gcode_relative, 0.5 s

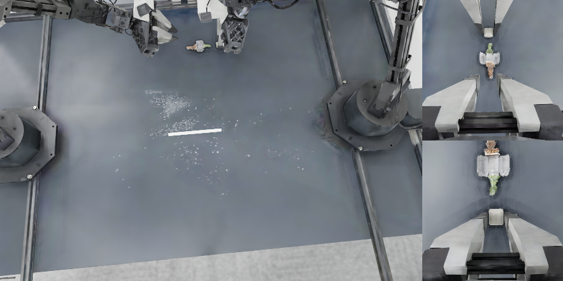R 275 -100 17, -1 39 -92, 100 0 -1, 20. L 273 39 71, 1 -83 -56, -100 -1 -1, 20. Camera -277 -25 828, 29 -2 -96, -9 -100 -1

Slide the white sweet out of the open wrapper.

T1 G91 G1 X0.2 Y-1.2 Z9.5 A0.0 B0.0 C0.0 S30.2
T2 G91 G1 X0.0 Y0.0 Z0.0 A0.0 B0.0 C0.0 S20.4
